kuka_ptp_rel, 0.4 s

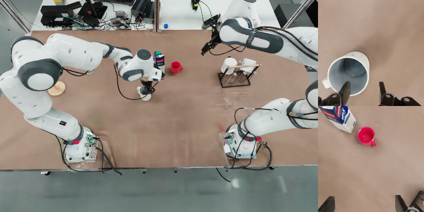R joints 29 -21 -3 -134 8 124 -16, 424 -284 351, 10 19 -98, 65 -75 -8, 85. L joints -23 10 -37 -132 11 140 -12, 276 81 150, 1 0 -100, -81 -59 -1, 43. Camera -280 28 1127, 41 -2 -91, -2 -100 1

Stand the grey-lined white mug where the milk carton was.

R: GRIP(85.4)
L: PTP_REL {A1 -2.04, A2 6.11, A3 2.98, A4 0.25, A5 6.29, A6 4.54, A7 -4.30}
L: GRIP(43.9)
